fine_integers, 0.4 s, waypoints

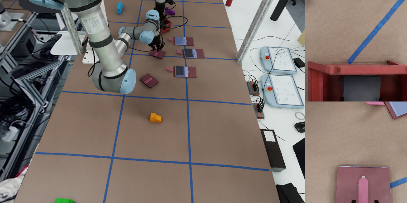R 381 -13 59, 8 20 -98, 92 -38 0, 31. L 393 339 60, 0 0 -100, 62 -79 0, 54. Camera 407 -1153 1001, -2 59 -81, 100 6 1
38091,-1283,5888,-25050,-16734,-2720,3092,39289,33928,6002,29683,10242,-40,5428

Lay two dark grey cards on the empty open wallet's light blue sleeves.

38101,-1293,5880,-25058,-16754,-2707,3140,39302,33937,18087,29668,10242,-35,1403
